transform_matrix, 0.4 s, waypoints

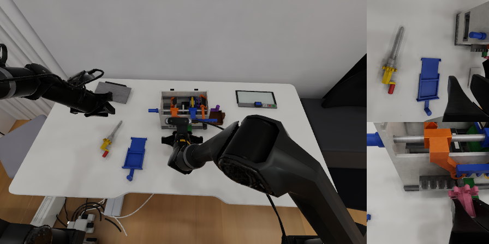R 369 14 74, 77 3 -63, 4 -100 0, 16. L 366 256 206, 27 -36 -89, 7 -92 39, 22. Camera 22 -2 684, 54 2 -84, 3 -100 0
right matrix: 0.634 0.036 0.773 0.369 0.021 -0.999 0.029 0.014 0.773 -0.002 -0.634 0.074; gripper: 0.016
left matrix: 0.959 0.070 0.274 0.366 0.170 -0.917 -0.361 0.256 0.226 0.393 -0.891 0.206; gripper: 0.022

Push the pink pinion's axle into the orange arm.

right matrix: 0.645 0.040 0.763 0.371 0.022 -0.999 0.033 0.014 0.764 -0.004 -0.645 0.070; gripper: 0.000
left matrix: 0.959 0.070 0.274 0.366 0.171 -0.917 -0.361 0.256 0.226 0.393 -0.891 0.206
